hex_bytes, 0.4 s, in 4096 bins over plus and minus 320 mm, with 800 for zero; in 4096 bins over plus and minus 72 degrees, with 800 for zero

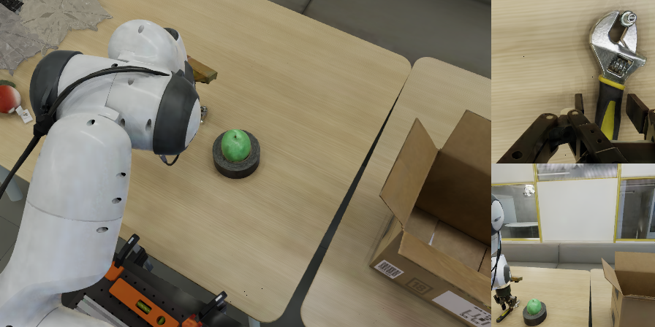R -175 1069 691, 0 100 0, 81 0 -58, 49. Camera 1089, 0 88 47, 100 0 0

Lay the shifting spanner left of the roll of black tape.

8057FC60B8087F87FB000
